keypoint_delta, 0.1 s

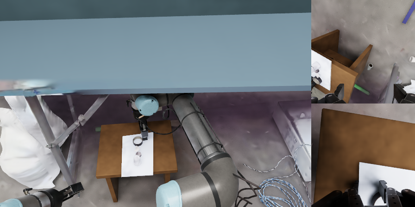R -85 922 741, 2 99 -13, 18 -13 -97, 40. L -324 842 420, 18 79 59, -86 41 -30, 88. Camera 1233, -2 70 72, 100 3 0

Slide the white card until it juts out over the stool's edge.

R498499484500499495498501504 L509516503527500511515477508
